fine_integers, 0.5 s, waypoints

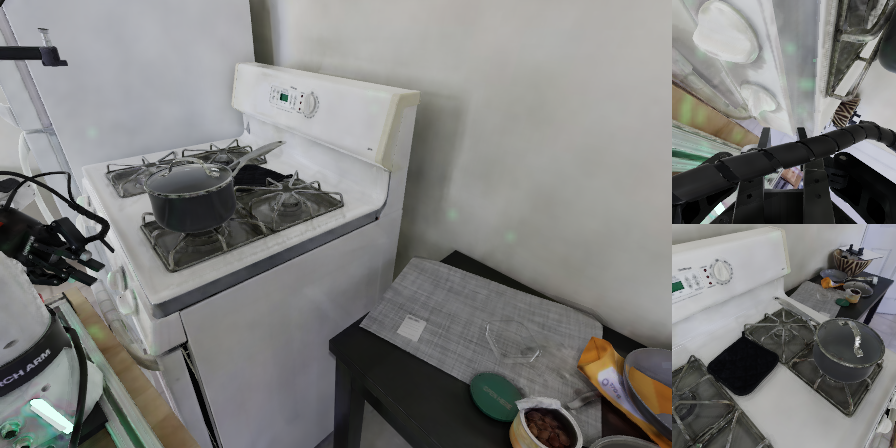R 127 153 13, 49 -69 -53, 56 -22 80, 28. Camera 65 -474 404, 65 55 -52, 66 -75 2
12718,15326,1279,19017,9762,1607,2823

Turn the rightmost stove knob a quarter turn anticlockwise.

12693,16122,7560,19138,9865,1198,2838
